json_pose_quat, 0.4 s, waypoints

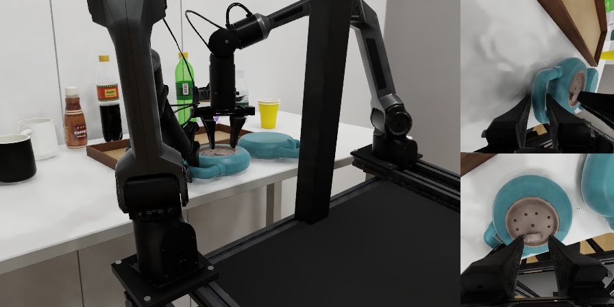R 230 -1 67, 2 2 -100, -39 -92 -2, 41. L 215 100 24, 29 -56 -78, 25 -74 63, 28. Camera -533 597 315, 75 -61 -27, -63 -77 0
{"right": {"position": [0.230, -0.001, 0.067], "rotation": [0.009, -0.980, 0.197, -0.006], "gripper": 0.041}, "left": {"position": [0.215, 0.100, 0.024], "rotation": [0.321, 0.927, 0.170, 0.098], "gripper": 0.028}}

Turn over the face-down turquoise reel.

{"right": {"position": [0.183, -0.064, 0.109], "rotation": [-0.036, -0.996, -0.036, -0.072], "gripper": 0.033}, "left": {"position": [0.221, 0.091, 0.058], "rotation": [0.344, 0.918, 0.165, 0.106], "gripper": 0.000}}
